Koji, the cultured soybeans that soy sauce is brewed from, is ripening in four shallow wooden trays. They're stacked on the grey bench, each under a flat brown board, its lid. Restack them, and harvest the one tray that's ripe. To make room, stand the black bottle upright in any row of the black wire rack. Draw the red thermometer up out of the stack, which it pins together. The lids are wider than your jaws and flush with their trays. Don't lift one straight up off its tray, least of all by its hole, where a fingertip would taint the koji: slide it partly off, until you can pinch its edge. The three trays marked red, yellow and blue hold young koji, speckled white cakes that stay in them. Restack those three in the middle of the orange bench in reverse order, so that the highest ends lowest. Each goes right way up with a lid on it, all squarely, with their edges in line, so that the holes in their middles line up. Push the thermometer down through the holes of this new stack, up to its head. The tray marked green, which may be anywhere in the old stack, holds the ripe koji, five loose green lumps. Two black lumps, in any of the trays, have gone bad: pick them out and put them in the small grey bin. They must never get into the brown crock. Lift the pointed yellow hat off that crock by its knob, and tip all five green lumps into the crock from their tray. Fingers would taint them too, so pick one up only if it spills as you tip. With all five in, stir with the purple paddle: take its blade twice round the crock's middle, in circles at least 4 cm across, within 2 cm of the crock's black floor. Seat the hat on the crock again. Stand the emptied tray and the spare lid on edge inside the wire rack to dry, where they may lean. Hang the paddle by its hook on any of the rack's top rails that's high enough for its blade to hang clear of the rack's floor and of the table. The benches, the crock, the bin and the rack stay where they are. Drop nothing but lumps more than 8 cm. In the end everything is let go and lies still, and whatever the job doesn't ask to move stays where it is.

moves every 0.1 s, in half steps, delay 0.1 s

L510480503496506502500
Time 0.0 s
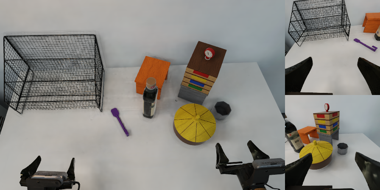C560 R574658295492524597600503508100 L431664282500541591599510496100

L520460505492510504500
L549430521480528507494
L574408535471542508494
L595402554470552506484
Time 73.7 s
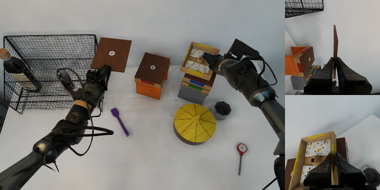C560 R564644367505570572587532462009 L472626346535500594500400500006

R368504526502492502492
R370504524504494502492
R370502524506496502492
R378512523508500502492
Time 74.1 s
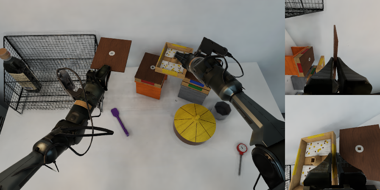C560 R541647370500571571589532468009 L472626346535500594500400500006

R386522521508502502492
R429540512506502502492
R468554506
R494532504
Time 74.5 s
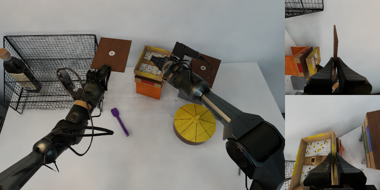C560 R523655372499570572589532469009 L472626346535500594500400500006

R504510506
R502492506
R502486506
R502486504
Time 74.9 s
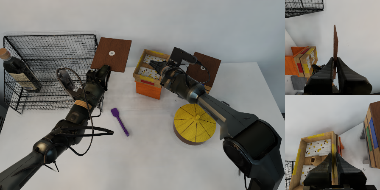C560 R523659372500570572589533469009 L472626346535500594500400500006

R502488504
R502490502
R502492502
R502492502
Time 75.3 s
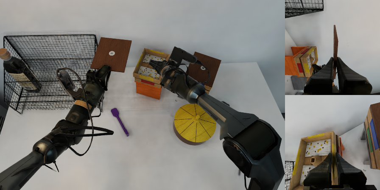C560 R522659372500569573589533469009 L472626346535500594500400500006

R502494500
R502494500
R500494500
R500496500
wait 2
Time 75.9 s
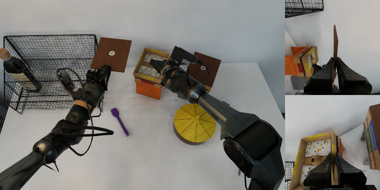C560 R523658373499568573589533469009 L472626346535500594500400500006

hold
R502502500
R504506500
R508510502
R508512502500502500492
R506510500
R504508500
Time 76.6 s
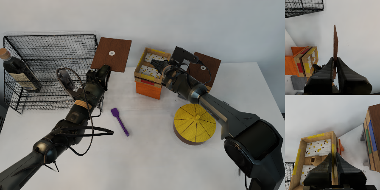C560 R524658373500568573589534469009 L472626346535500594500400500006

R502506500
R500506500
R500506498
R500506498
R500506498
R500504500
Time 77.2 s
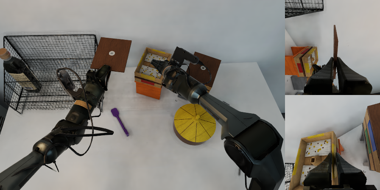C560 R524659373500568573588534468009 L472626346535500594500400500006

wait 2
R494502498
R490504495498498500492
R492504498
R496504498
R496504498
R496502498
R496502498
R496504498
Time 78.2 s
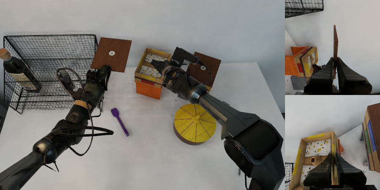C560 R524659373500568573589534468009 L472626346535500594500400500006

R496502500
hold
R498502500500500500514
R498500500500500500513
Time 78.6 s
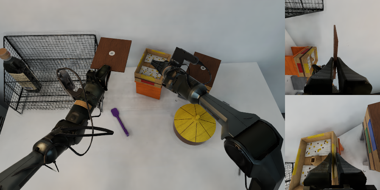C560 R524659373500569573589534468010 L472626346535500594500400500006

R498500500500500500509
R500502500
R500504500
R502504500
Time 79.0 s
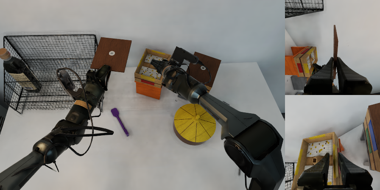C560 R524659373499568573588534469021 L472626346535500594500400500006

R502504500
R502504500
R502504500
R502504500
R500504500
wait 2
R506468498504500500500
R510434499508502504500
R531422484504498500500 L515504511502504498496
R550416471498496498500 L531508520502506498496
R567438452491486491500 L566532532502512498496
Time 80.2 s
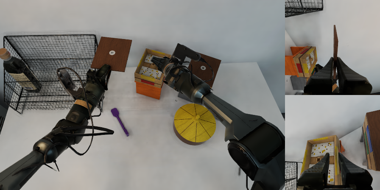C560 R525652372498567574589535471021 L472626347536499593500400499006

R580464439483478487500 L598554538500518500496
R585484429483472485500 L618576537500522500496
R585490427483468487500 L626586532500522500496
R583492429489468489500 L615588523500520500496
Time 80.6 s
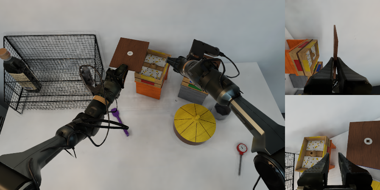C560 R537645363493573568594527480021 L488635353544499590500400499006

R580490431493470492500 L599588518502516500496
R576488433498472494500 L563578514502510500496
R574486436504472496500 L535568510
R572484440508474498500 L514540507
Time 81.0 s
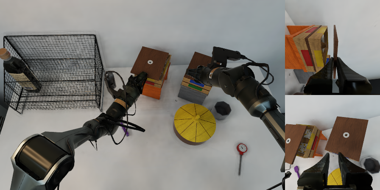C560 R553644350486578561598521496021 L503651356552500585500400500006

R570484444512478499500 L506518502
R565482446518482497500 L504504500
R565482448522484495500
R565482450527486492500
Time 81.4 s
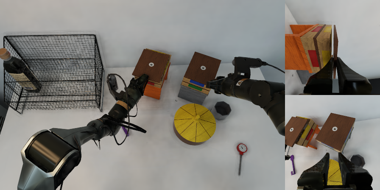C560 R564643341480575563598520507021 L503653357553499585500400500006

R565480452529490490500 L502504498
R563480454533494488500 L502504498
R563478456535496486500
R563480456537500480500
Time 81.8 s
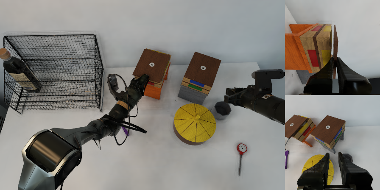C560 R575641333479566573598513516021 L504653357553499585500400499006

R563482458537504478500
R542488473525504484500
R521492487515504491500
R506494496506504498500
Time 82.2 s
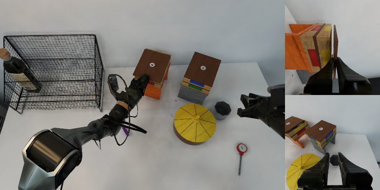C560 R584639327486554583599500517021 L504653357553499585500400499006

R502496496
R500496496
R500496496
hold
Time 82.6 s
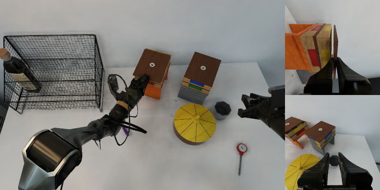C560 R584638327487553583599499516021 L504653357553499585500400499006

hold
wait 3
L500508500
L500514502
L500514500
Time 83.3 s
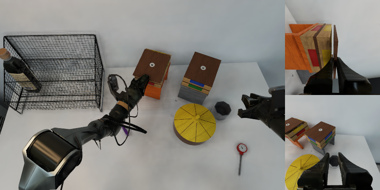C560 R584638327487553584599499516021 L504653357553499585500400499006

L500508500
hold
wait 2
L500502500500500500524
L500500500500500500524
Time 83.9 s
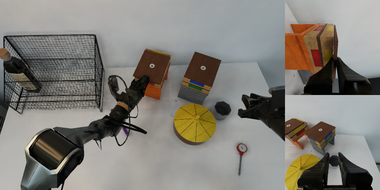C560 R584638327487553584599499516021 L504655357553499585500400499009

L498502500500500500515
L500504500
L500504500
L500504500
L498504500
L500504500
L500504500
L500504500
L500504500
L500504500
L500504500
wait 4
L487490477502500500500
L473478456504498500500
